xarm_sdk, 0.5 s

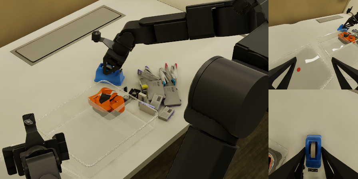R 624 -68 47, 38 28 -88, 49 -87 -6, 43. L 422 380 147, 80 -37 -47, -42 -91 0, 99. Camera -284 756 949, 53 -56 -63, -73 -69 -1
right.set_servo_cartesian([623.9, -67.8, 46.7, -176.1, -28.2, 27.8])
right.set_gripper_position(369)
left.set_servo_cartesian([421.6, 380.1, 147.2, -179.4, -61.9, -25.5])
left.set_gripper_position(845)

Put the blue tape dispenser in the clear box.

right.set_servo_cartesian([616.9, -50.6, 131.3, -176.3, -27.8, 27.6])
right.set_gripper_position(256)
left.set_servo_cartesian([421.7, 380.1, 147.2, -179.3, -61.9, -25.5])
